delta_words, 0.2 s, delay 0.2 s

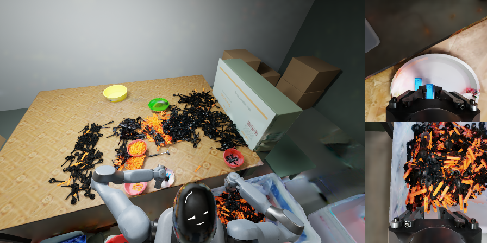R 416 1304 450, 10 99 2, 27 -1 -96, 24. L -105 1285 557, 7 96 29, -97 0 25, 13. Camera 1310, 2 71 70, 100 -3 0

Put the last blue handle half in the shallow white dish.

R right 0 open 1 L left 1 down 2 ccw 1 open 11
